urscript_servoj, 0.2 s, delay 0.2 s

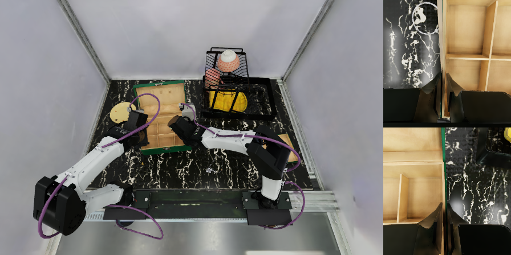R joints 58 109 73 -12 41 35, 324 35 103, 82 8 -56, 11 -99 1, 6. L joints -22 66 43 -38 -17 -23, 248 249 107, 55 11 -83, 13 -99 -5, 6. Camera -116 3 849, 51 2 -86, 1 -100 -2
servoj([1.0144, 1.9002, 1.2691, -0.2067, 0.7123, 0.6179]) # right
rq_move(236) # right
servoj([-0.3792, 1.1537, 0.7570, -0.6569, -0.3007, -0.4073]) # left
rq_move(235) # left

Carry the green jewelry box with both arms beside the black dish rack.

servoj([0.8779, 2.0664, 1.5127, -0.2019, 0.6020, 0.4584]) # right
rq_move(255) # right
servoj([-0.2331, 1.4162, 0.9402, -0.5341, -0.1851, -0.2913]) # left
rq_move(255) # left
